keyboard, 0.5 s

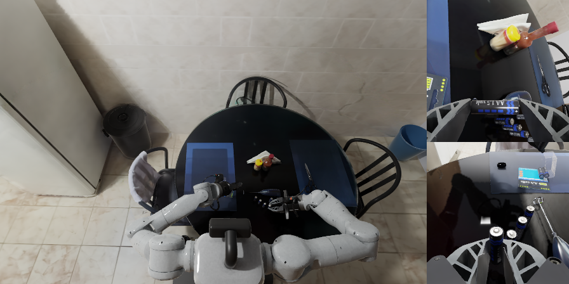R 310 1270 444, -82 56 8, 8 -3 100, 13. L 128 1212 541, 68 59 44, 70 -70 -14, 50. Camera 1331, 0 83 56, 100 0 0

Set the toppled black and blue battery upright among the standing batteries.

R> a4 f11 w4 e6 j8 x13 L> x5
